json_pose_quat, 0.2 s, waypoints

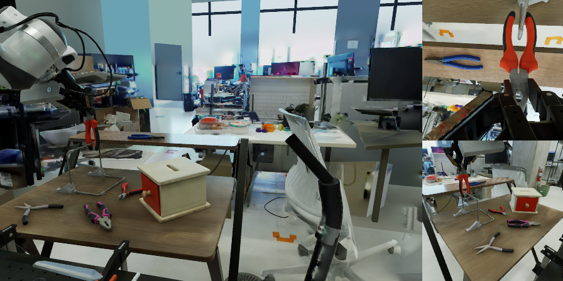R 723 227 238, 64 -13 -76, 1 99 -16, 24. Camera -56 -398 373, 94 25 -25, 26 -97 0
{"arm": {"position": [0.723, 0.227, 0.238], "rotation": [0.339, -0.022, 0.937, -0.076], "gripper": 0.024}}

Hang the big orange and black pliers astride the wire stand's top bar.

{"arm": {"position": [0.728, 0.230, 0.199], "rotation": [0.337, -0.023, 0.939, -0.067], "gripper": 0.000}}
